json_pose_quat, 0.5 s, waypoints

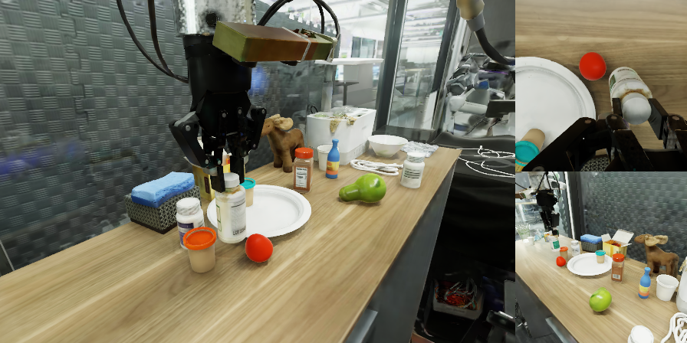R 553 221 159, 1 -1 -100, 0 100 -1, 27. Camera 299 432 298, 64 -68 -37, -73 -68 -3
{"arm": {"position": [0.553, 0.221, 0.159], "rotation": [0.006, 0.001, 1.000, -0.005], "gripper": 0.027}}

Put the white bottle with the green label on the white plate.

{"arm": {"position": [0.651, 0.124, 0.146], "rotation": [-0.003, -0.004, 1.000, 0.001], "gripper": 0.000}}
